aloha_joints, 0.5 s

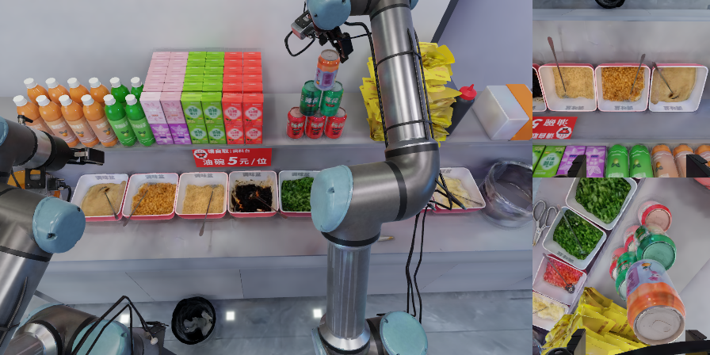R joints 97 -59 28 -69 -113 66, 684 -235 633, 21 -37 -91, 87 49 0, 87. L joints 72 -127 112 -104 -81 -17, 377 410 546, 50 0 -87, -1 100 -1, 88. Camera -115 -7 1170, 57 -3 -82, -3 -100 2
[1.253, -2.214, 1.954, -1.814, -1.417, -0.290, 1.00, 1.697, -1.034, 0.497, -1.208, -1.974, 1.147, 1.00]

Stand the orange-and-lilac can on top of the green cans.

[1.253, -2.214, 1.954, -1.814, -1.417, -0.290, 1.00, 1.679, -1.452, 1.065, -1.367, -1.971, 1.128, 1.00]
